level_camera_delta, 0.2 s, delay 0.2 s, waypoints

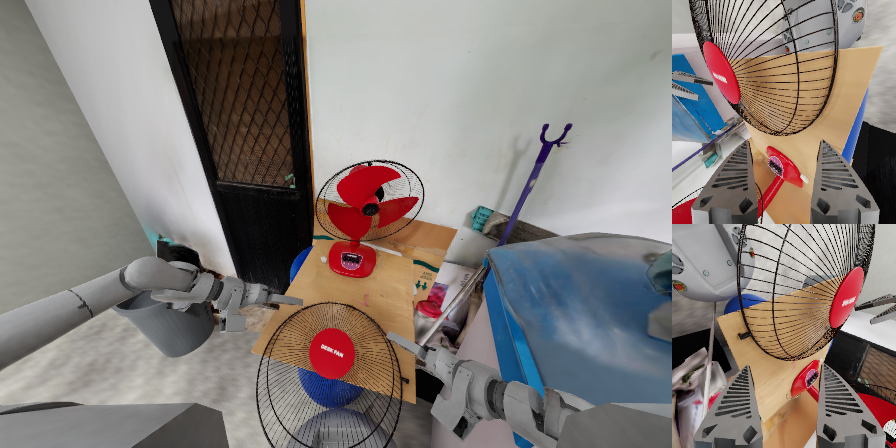R 203 587 326, -38 61 69, -70 -68 22, 118. L -169 557 458, 64 67 37, -77 56 31, 119. Base. Camera 676, 0 46 89, 100 0 0

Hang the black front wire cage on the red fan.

R495505485494490502500 L490500485496502499500 B500500500
